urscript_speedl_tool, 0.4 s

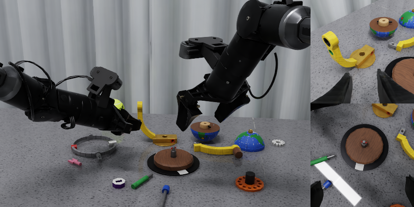R 91 257 675, -33 86 39, 80 4 59, 96. L -55 307 782, 65 42 63, 67 8 -74, 28. Camera 391, 0 32 95, 100 0 0

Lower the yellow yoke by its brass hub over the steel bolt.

speedl(in_tool([0.002, 0.000, 0.001, 0.01, 0.01, 0.01]), a=5) # right
rq_move(9) # right
speedl(in_tool([0.040, -0.022, 0.018, 0.51, -0.18, -0.35]), a=5) # left
rq_move(182) # left
